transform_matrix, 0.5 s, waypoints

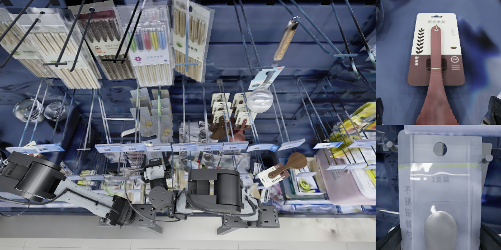R 190 127 964, 98 21 1, 21 -98 2, 62. L 187 660 831, 57 53 -63, 68 -73 1, 93. Camera -102 -6 1707, 49 1 -87, 1 -100 -1
right matrix: -0.013 0.211 0.977 0.190 0.021 -0.977 0.211 0.127 1.000 0.023 0.009 0.964; gripper: 0.062
left matrix: 0.458 0.682 0.570 0.187 0.434 -0.731 0.526 0.660 0.776 0.006 -0.631 0.831; gripper: 0.093

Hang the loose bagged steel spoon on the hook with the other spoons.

right matrix: -0.014 0.223 0.975 0.193 0.027 -0.974 0.224 0.154 1.000 0.029 0.008 0.965; gripper: 0.057
left gripper: 0.094
